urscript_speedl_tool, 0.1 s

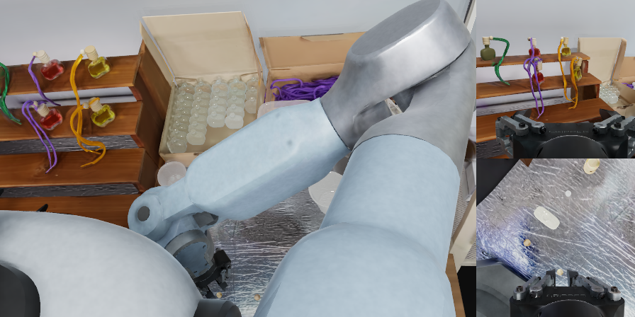R -178 825 248, 2 100 -3, 84 0 55, 18. L -490 653 381, 38 26 89, 92 -3 -38, 104. Camera 840, -14 83 54, 99 17 0

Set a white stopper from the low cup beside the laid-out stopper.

speedl(in_tool([-0.009, 0.001, -0.088, 0.00, 0.00, 0.00]), a=5) # right
rq_move(208) # right
speedl(in_tool([0.000, 0.000, 0.000, 0.00, 0.00, 0.00]), a=5) # left
rq_move(0) # left
